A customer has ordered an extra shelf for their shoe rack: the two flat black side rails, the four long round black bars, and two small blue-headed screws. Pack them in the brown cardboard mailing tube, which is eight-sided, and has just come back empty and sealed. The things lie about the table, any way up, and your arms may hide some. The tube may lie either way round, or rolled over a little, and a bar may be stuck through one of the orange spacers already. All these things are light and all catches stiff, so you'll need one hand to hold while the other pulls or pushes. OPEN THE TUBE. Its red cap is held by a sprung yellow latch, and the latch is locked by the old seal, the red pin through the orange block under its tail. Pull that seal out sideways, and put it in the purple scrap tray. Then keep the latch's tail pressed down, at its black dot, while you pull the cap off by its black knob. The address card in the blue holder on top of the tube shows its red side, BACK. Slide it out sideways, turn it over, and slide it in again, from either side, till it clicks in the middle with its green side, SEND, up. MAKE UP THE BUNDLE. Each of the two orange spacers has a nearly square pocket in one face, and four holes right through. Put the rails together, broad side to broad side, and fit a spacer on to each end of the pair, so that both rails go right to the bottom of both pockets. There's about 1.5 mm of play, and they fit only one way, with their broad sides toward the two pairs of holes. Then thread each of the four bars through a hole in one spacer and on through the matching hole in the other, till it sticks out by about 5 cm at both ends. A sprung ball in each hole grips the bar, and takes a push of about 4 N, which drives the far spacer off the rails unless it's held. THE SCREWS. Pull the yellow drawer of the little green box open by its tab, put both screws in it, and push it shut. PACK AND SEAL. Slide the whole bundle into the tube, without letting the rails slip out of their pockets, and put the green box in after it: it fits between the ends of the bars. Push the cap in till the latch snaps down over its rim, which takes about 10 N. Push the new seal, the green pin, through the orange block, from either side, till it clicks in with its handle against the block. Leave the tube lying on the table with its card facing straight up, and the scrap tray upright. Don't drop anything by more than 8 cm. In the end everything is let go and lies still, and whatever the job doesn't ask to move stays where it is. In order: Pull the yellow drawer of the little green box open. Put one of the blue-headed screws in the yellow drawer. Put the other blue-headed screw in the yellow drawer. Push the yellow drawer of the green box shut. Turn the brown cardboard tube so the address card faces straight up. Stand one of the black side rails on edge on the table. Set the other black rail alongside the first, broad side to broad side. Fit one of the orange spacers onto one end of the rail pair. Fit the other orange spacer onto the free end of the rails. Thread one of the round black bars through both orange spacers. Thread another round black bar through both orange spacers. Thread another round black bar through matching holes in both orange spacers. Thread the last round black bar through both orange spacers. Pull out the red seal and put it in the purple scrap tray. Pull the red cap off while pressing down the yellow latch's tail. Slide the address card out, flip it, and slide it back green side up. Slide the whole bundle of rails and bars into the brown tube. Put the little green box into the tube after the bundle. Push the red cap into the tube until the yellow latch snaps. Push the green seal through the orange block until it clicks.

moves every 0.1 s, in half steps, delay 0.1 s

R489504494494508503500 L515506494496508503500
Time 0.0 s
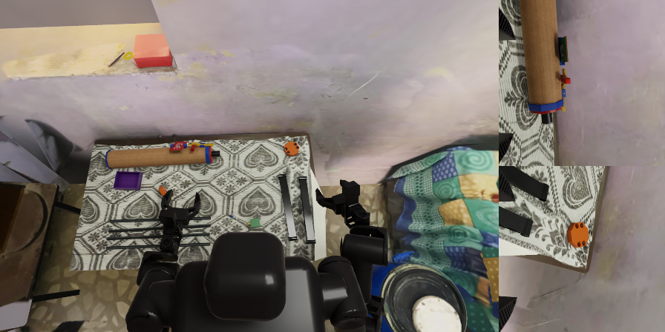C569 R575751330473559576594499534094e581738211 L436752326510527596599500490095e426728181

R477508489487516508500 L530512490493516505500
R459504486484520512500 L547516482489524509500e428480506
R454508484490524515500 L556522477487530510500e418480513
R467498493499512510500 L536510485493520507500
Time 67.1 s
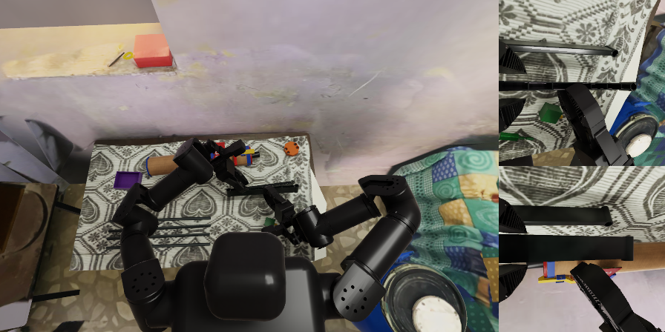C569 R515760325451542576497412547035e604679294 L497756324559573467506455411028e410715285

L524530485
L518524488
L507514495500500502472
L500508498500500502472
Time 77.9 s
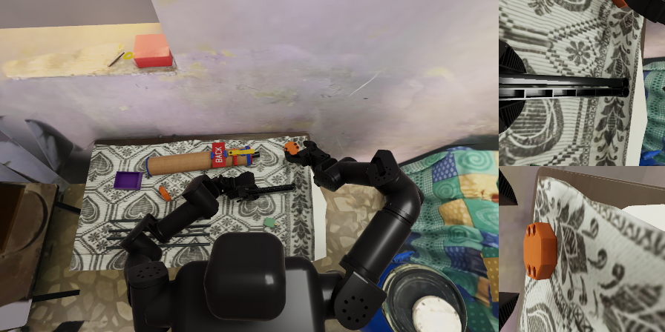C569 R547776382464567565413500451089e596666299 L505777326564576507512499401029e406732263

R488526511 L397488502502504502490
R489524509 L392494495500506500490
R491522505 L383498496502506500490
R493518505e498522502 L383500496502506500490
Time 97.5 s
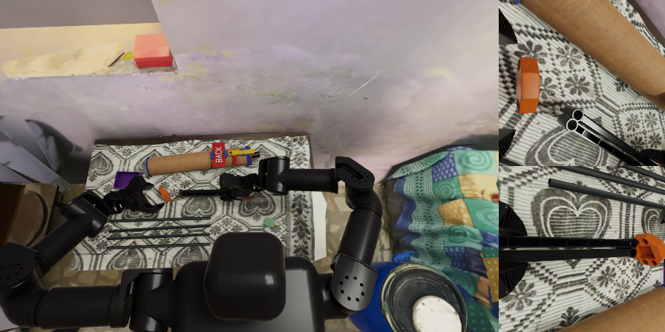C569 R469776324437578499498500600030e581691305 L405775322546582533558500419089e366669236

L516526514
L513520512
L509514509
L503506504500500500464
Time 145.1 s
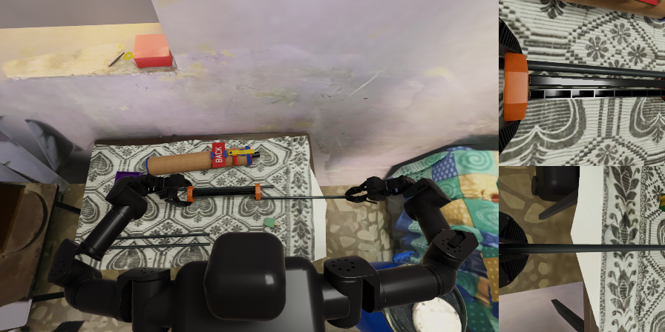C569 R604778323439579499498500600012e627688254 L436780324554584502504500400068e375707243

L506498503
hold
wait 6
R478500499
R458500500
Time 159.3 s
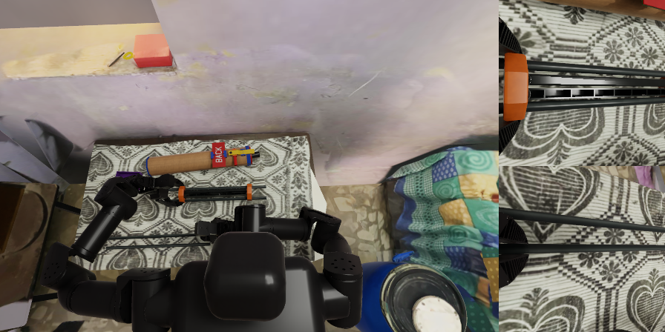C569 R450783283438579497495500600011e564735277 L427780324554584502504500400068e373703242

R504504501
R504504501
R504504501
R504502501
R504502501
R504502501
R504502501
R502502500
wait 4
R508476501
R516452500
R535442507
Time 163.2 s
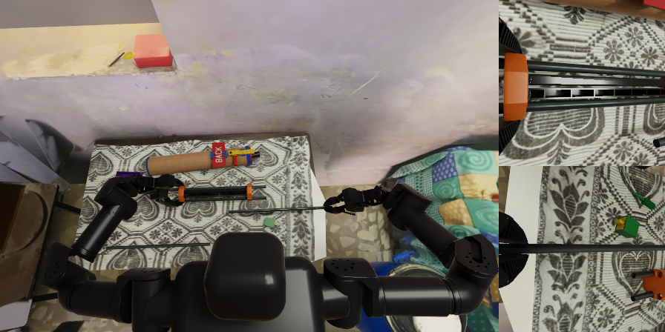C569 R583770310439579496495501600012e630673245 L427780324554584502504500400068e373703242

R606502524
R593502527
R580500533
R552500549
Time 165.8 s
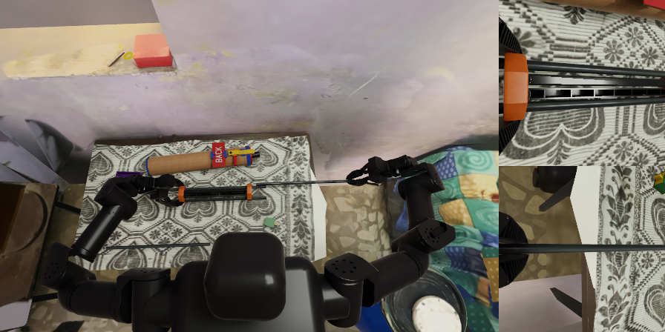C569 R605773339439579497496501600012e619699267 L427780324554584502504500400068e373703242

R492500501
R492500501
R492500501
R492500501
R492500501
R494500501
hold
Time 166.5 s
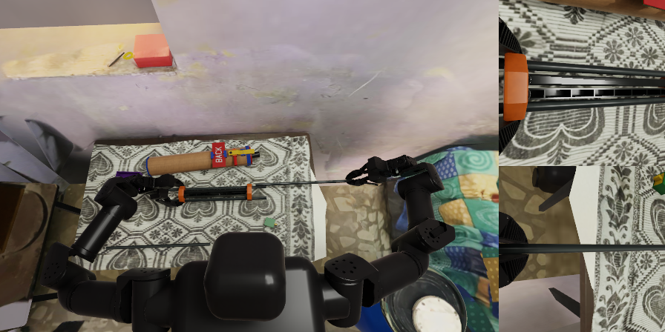C569 R605773339439579496495501600012e619699267 L427780324554584502504500400068e373703242

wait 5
R498500498
R499502494
R503502494
R505502495
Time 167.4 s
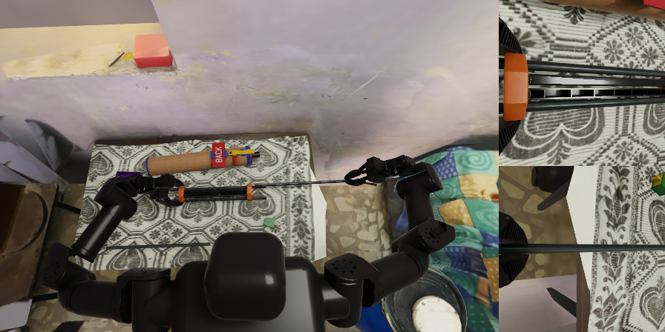C569 R603773339438579496494500600012e619699266 L427780324554584502504500400068e373703242

R504500499
R504500499
R504500499
R504500499
R504500499
R504500499
R504500499
R504500499
R504500499
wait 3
L508500501
L518500500
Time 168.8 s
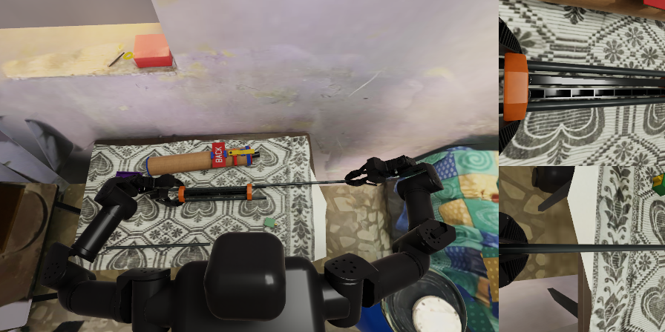C569 R604773339438579496494500600012e619699266 L427780324554584502504500400068e373704242

L524498501
L524498501
L524498501
L524500501
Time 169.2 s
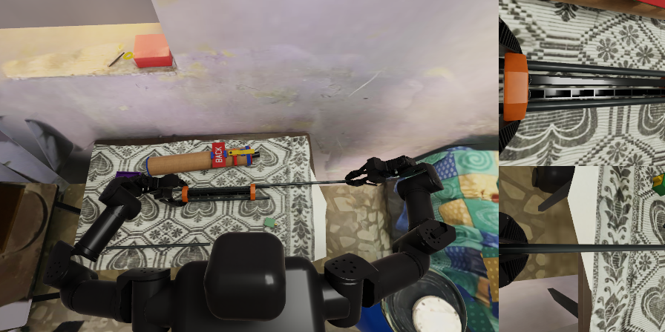C569 R604773339438579496494500600012e619699266 L431780324554584502504500400068e374705242

L516500502
L514498502
L516498502
L516498502
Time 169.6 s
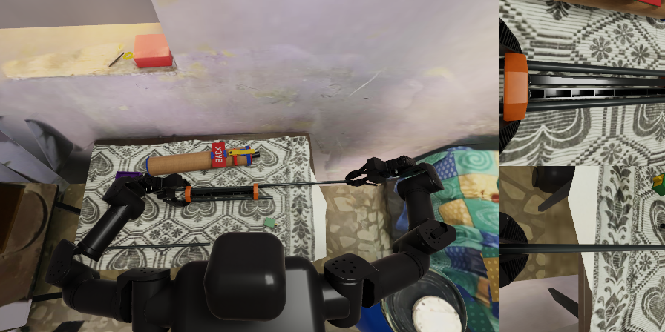C569 R604773339439579496494500600012e619699266 L435780324554584502504500400068e374706243

L516498502
L518500500
L522500501
L514498500
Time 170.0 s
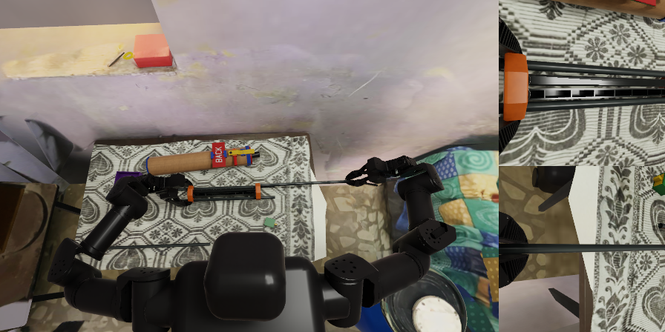C569 R604773339439579496495500600012e619699266 L437780324553584502504500400068e375707244

L508498499
L504500499
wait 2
R478500499
R458500496
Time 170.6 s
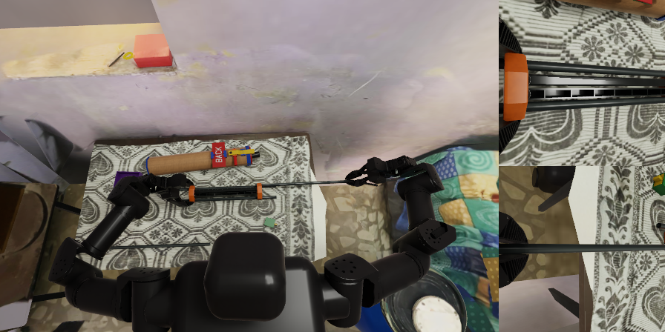C569 R603773339439579496495500600012e620698265 L438780324553584502504500400068e375708244

R448500493
R446500493
R445500493 L492500499
R445500493 L482500500
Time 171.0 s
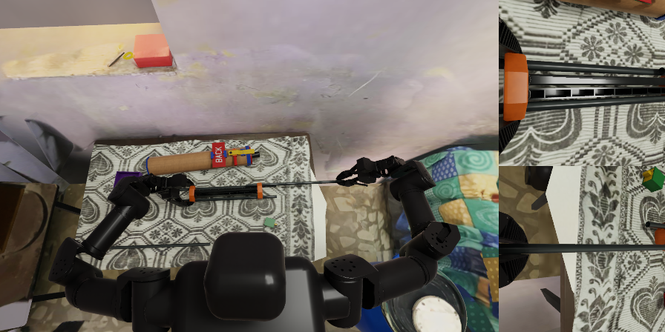C569 R592773339439579497495500600012e622696262 L438780324554584502503501400068e375707244

R445502493 L474500500
R443502492 L469500502
R443500492 L470500500
R441500492 L468500500
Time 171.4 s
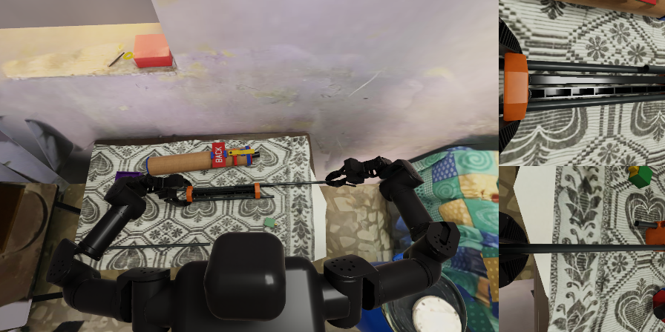C569 R580773338438579497495500600012e623695260 L434780324554584502503501400068e374706243

R433500491 L468500500
R426500492500500500490 L470500500
R422500492 L470500500
R420500493e492522501 L470500500
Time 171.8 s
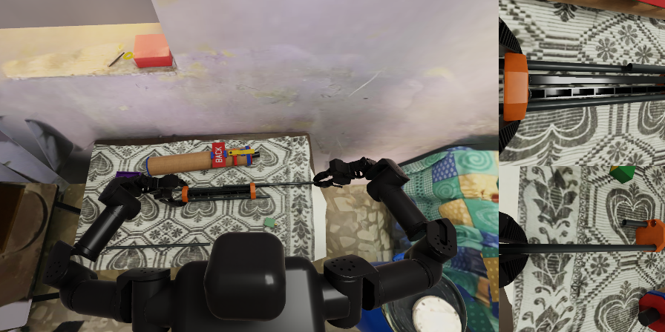C569 R568773337439579497496500600012e623695260 L430780324554584502503501400068e373704242

R414500494500498502490e487528504 L470500500
R414498494 L470500500
R418498495 L468500500
R418496497502500502490 L468500500
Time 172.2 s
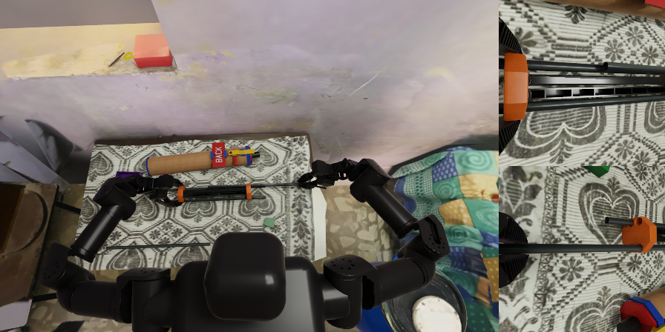C569 R549774336438579497496501600012e621700262 L425780323554584502503501400068e372703242

R416496497 L470500500
R416496495 L472500500
R422496496 L482500500
R430496497500498502490 L488500500
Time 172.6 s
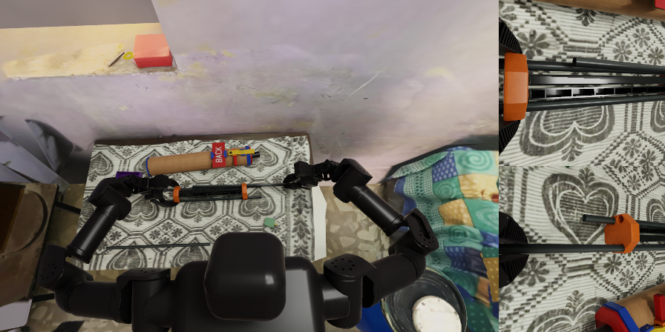C569 R533774335438578497496500600012e617705266 L421780323554584502503501400068e372702241

R446498499e476530513 L492500501
R462498499e481524508 L492500501
R482498500 L494498499
R494498499 L494498499
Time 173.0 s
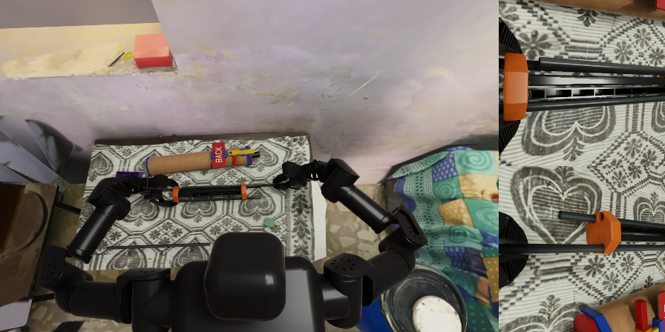C569 R526774335438578497495500600012e613709268 L421780323554584502503501400068e372701241

L496500501
L496500501
L496498501
L496500501
L496500501
L496500501
L496498501
L496498501
L496500501
L496500501
L496498501
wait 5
L506498503
L512496502
L518494502
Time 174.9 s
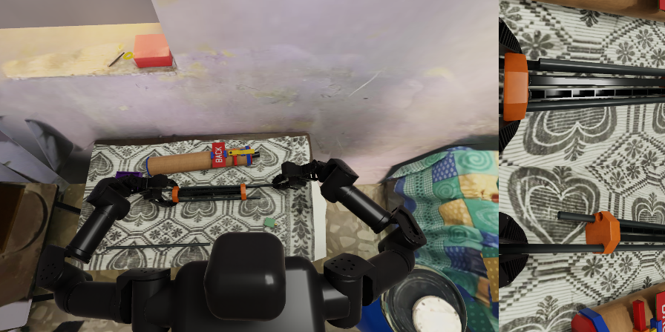C569 R525773334437578497495501600012e613709268 L420780323553585502504500400068e372701241

L520494503
L522496503502502500490
L522496503
L520496503
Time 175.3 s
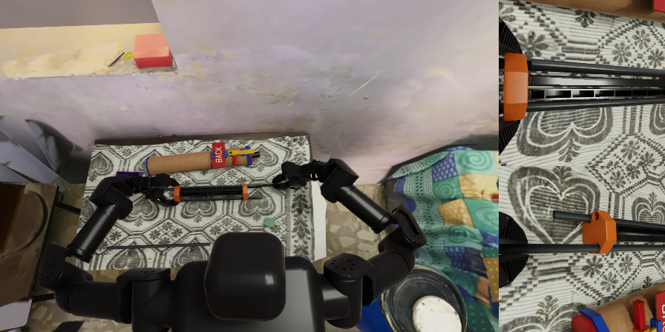C569 R525773334437578497495500600012e613709268 L423779324553585502504500400068e372701241

L512498502
L510498501
L508500499
L508500499
L508500499
L508500499
L508500499
L506500499
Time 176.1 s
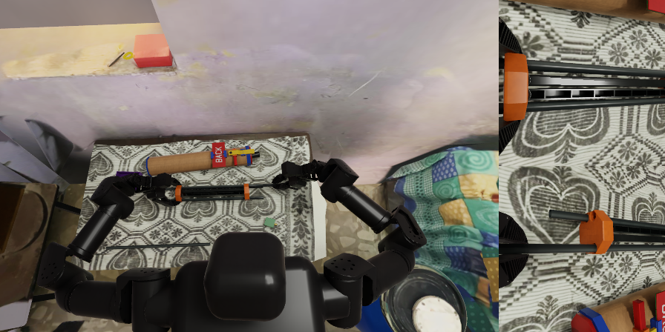C569 R525773334437578497495500600012e613709268 L424778324553585502504501400068e372702242

L504500501
hold
hold
hold
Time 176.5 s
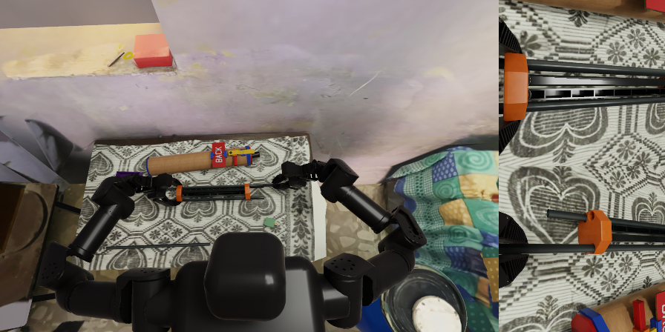C569 R525773334437578497495500600012e613709268 L425778324553585502503501400068e372702242

hold
L504500501
L506500501
L508498499
L508498499
L508500501
L508500501
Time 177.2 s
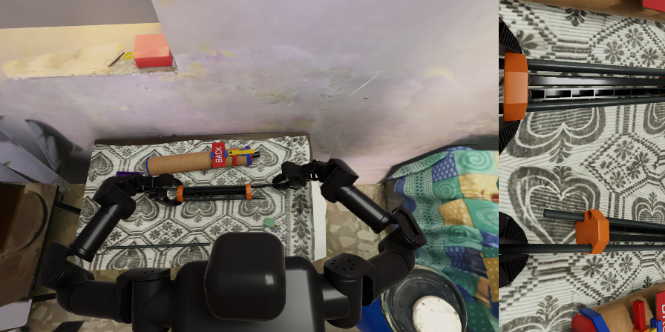C569 R525773334437578497495500600012e613709268 L426778324553585502503501400068e372702242

L510498501
L512498500
L510498499
L504498501
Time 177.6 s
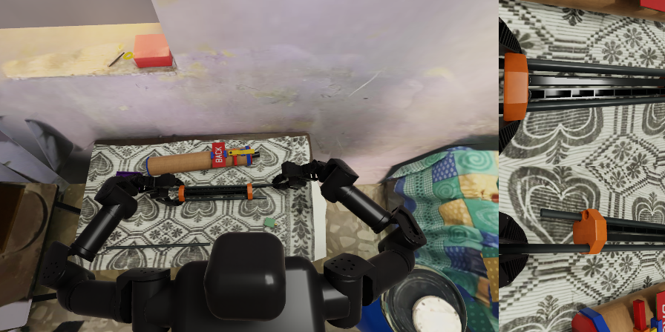C569 R525773335437578497495500600012e613709268 L427778324553585502503501400068e373703242

hold
hold
R494500501
R490500501
R486500500
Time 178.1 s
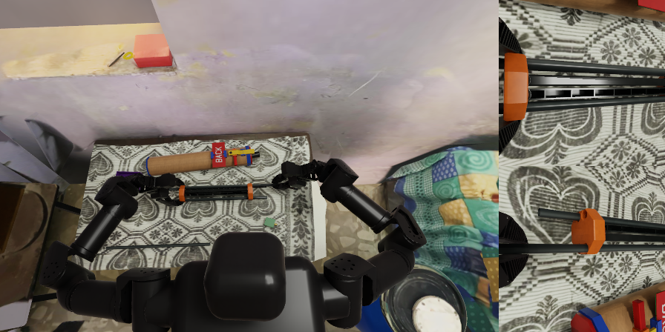C569 R525774335438578497496501600012e613709268 L427778324553585502504501400068e373703242

R488498498
R488498498
R486498498
R484498498
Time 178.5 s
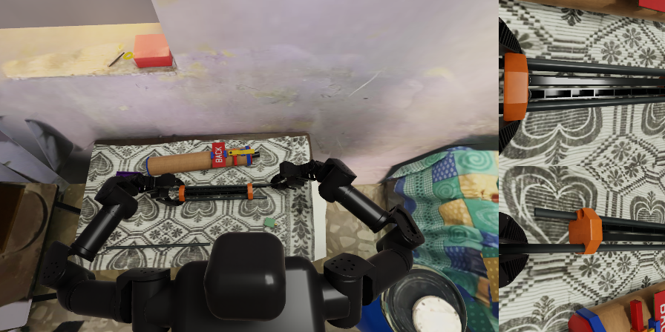C569 R523773335437578497496501600012e612710269 L427778324553585502504501400068e373703242

R488500498
R488500498
R486500498
R484500498
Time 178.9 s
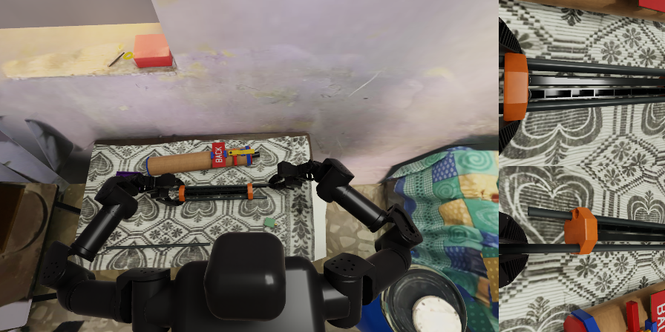C569 R521773334437578497496501600012e611711270 L427778324553585502504501400068e373703242

R488500498
R488498498
R486498498
R484498500
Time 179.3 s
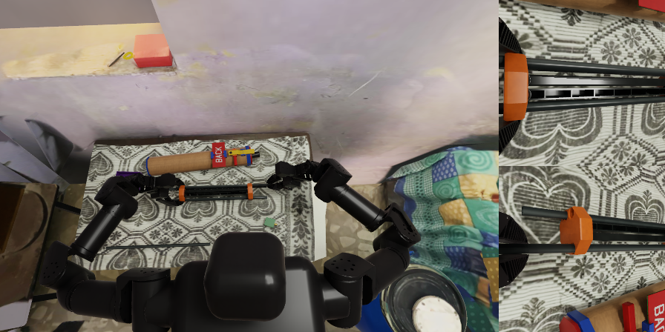C569 R519773334437578497496501600012e610711270 L428778324553585502503501400068e373703242

R488500498
R490500499
R486500498
R484500498
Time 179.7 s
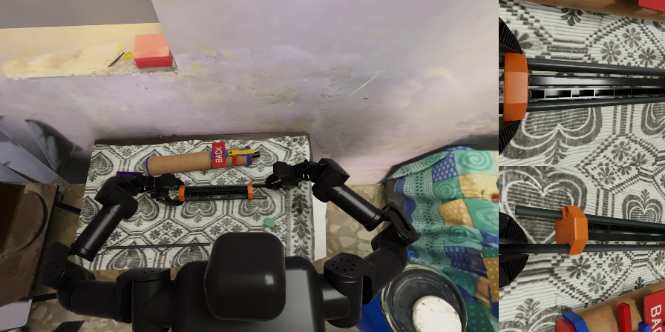C569 R517773334437578497496501600012e609712271 L428778324553585502503501400068e373703242

R488498498
R490498499
R486498498
R484500500
